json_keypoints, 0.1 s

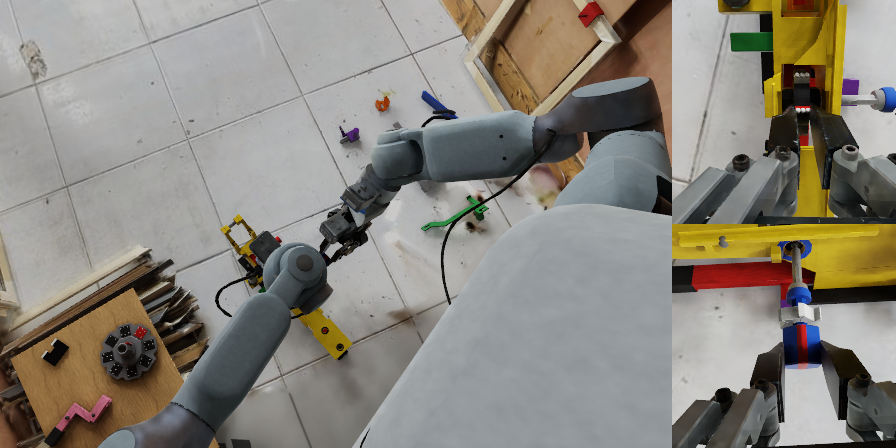R 320 -180 71, 11 61 -79, 98 -17 0, 24. L 335 -80 86, 16 -3 -99, -19 -98 -1, 9. Camera 124 44 1181, 19 -26 -95, -80 -60 0
{"right": {"points": [307.2, -252.4, 165.3, 298.8, -175.9, 70.7, 341.8, -183.5, 70.8]}, "left": {"points": [315.7, -76.8, 204.8, 332.4, -94.2, 86.3, 337.9, -65.5, 86.4]}}

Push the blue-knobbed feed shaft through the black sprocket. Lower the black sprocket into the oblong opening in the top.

{"right": {"points": [308.8, -242.7, 166.5, 312.3, -167.5, 72.5, 332.0, -171.0, 72.6]}, "left": {"points": [315.9, -76.8, 204.7, 333.4, -89.7, 86.3, 337.2, -70.0, 86.4]}}
